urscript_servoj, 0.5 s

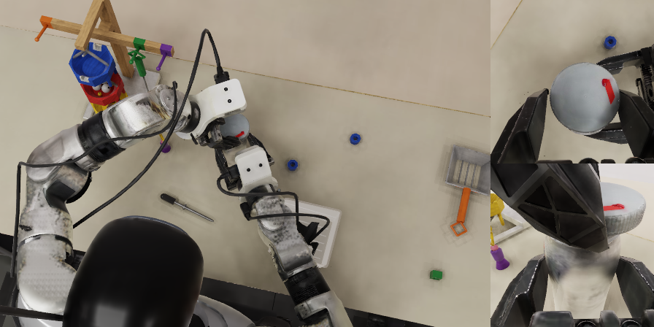R joints -26 -27 33 -5 30 10 -2, 345 -4 67, 78 60 -18, 61 -79 0, 50. L joints -79 37 -44 8 -52 71 -22, 353 -4 114, 32 -52 -79, -87 -49 -3, 50. Camera -22 -115 992, 34 8 -94, 24 -97 0
servoj([-0.4486, -0.4672, 0.5745, -0.0845, 0.5291, 0.1681, -0.0394]) # right
rq_move(99) # right
servoj([-1.3800, 0.6455, -0.7705, 0.1431, -0.9037, 1.2363, -0.3815]) # left
rq_move(99) # left

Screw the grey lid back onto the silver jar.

rq_move(226) # right
servoj([-1.3982, 0.6544, -0.7689, 0.1428, -0.9211, 1.2802, -0.3896]) # left
rq_move(230) # left
